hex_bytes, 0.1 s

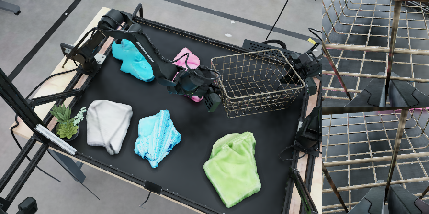R 477 892 647, -88 46 -13, -4 20 98, 3. L 225 895 600, 89 42 18, 28 -19 -94, 3. Camera 991, 0 86 51, 100 0 0

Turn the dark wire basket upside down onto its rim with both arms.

8637A47D878F86CA0BFFF8907E27B77AB7FA65CFFF
